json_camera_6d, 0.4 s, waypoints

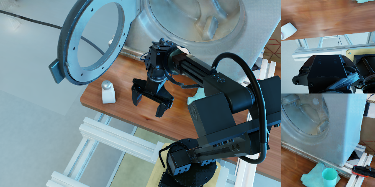R 19 26 655, -14 67 73, 87 43 -24, 50. Camera 709, 1 -52 -85
{"arm": {"position": [0.019, 0.026, 0.655], "rotation": [0.475, -0.602, 0.642, 0.870, 0.434, -0.236], "gripper": 0.050}}

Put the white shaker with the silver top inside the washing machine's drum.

{"arm": {"position": [-0.013, 0.024, 0.675], "rotation": [0.330, -0.838, 0.435, 0.944, 0.297, -0.144], "gripper": 0.050}}
